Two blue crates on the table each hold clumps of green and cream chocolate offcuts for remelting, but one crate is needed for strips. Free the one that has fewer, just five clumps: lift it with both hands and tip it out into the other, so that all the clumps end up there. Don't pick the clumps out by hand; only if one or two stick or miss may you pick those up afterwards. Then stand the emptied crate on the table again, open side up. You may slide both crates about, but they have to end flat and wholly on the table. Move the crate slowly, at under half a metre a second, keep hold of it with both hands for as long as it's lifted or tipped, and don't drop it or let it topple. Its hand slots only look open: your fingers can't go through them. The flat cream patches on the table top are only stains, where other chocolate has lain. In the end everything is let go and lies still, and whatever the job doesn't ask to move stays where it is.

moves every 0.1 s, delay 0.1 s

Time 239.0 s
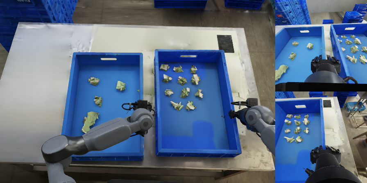C564 R625793363499592540600501499019e649690250 L508792380502574567600499499029e425731294

L505499498
L504500498
L503500499
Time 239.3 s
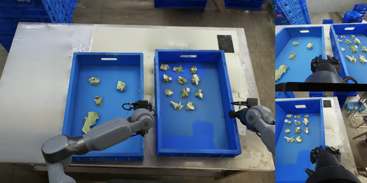C564 R625793363499592540600501499019e649690250 L509792380502574567600498499029e426731294

hold
hold
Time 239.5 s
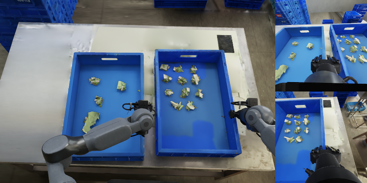C564 R625793363500592540600501499019e649690250 L509791380502574567600498499029e426731294

hold
hold
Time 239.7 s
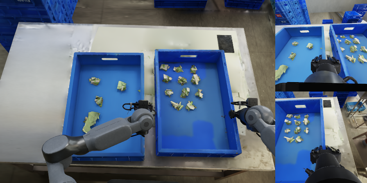C564 R625793363500592540600501499019e649690250 L509791380502574567600498499029e426731294

R500496500500501500526 L500496500500500500516
R500491500500501500526 L500493500500500500516
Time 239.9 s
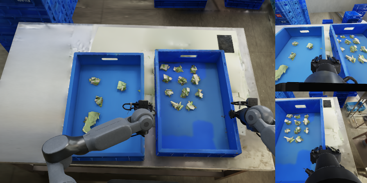C564 R626793363500592540600500499022e649689250 L509791379503574567600498498031e426731294

R497471500500500501519 L499475501500500501512
R494453500500499502506 L495459503
